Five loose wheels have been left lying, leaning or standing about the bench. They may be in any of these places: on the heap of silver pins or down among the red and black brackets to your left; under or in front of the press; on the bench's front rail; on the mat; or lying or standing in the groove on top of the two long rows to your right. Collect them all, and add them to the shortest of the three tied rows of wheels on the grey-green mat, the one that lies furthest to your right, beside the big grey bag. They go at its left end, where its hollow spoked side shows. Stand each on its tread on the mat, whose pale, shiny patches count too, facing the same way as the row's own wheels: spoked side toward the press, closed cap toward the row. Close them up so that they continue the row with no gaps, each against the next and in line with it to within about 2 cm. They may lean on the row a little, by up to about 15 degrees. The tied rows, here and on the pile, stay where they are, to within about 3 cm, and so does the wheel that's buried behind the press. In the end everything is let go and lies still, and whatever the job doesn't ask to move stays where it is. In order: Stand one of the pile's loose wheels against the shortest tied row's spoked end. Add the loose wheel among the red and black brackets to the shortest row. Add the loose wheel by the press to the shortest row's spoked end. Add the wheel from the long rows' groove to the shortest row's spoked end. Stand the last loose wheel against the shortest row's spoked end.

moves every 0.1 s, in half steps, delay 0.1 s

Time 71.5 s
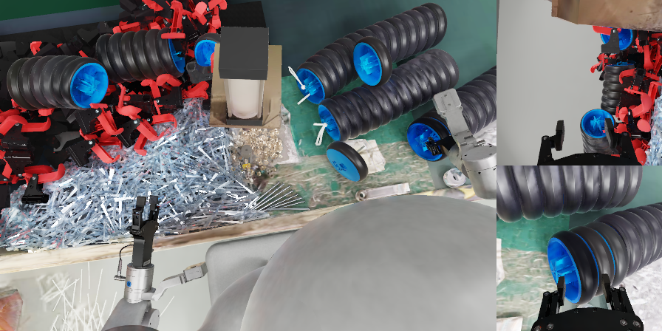C575 R619701323519581555587460529048e633638212 L444684281509476597516596523052e429640167

R502458500484484523506
R506468500484486523500e544420526
R510476503489490517500e534432523
R512486499491492507500
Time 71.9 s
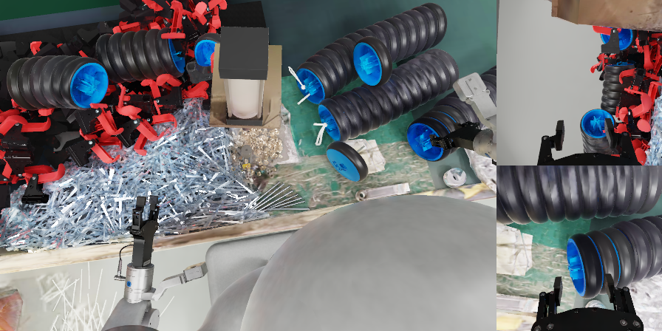C575 R618694323497588547589481541055e641626215 L444684281509476597516596523052e429640167

R504496496494496504500
hold
hold
hold
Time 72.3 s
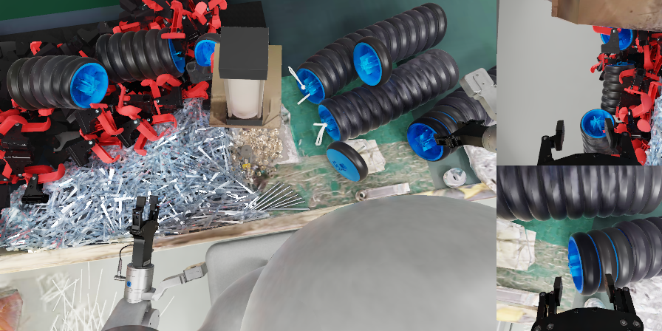C575 R618692323494589544588484544055e642623217 L444684281509476597516596523052e429640167

hold
R491500513506500504500e496510498
R462498545521500516500e486538497
R423490586540500529500e470572500
R387470613553500540500e457594511
R364446622557500545500e450600524
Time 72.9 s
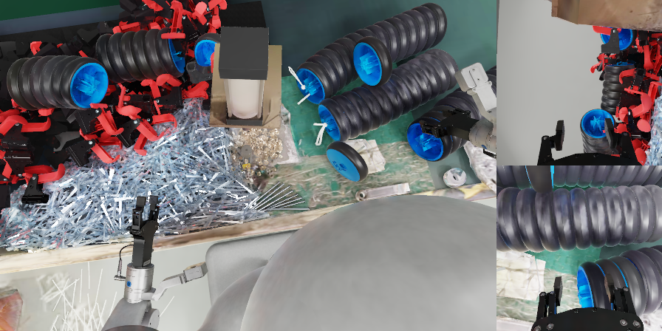C575 R604691337478574564590490542055e638632218 L444684281509476597516596523052e429640167

R369434606549498540500e451586534
R406444571534498529500e464558529
R459470533515498513500e483526517
R491492509
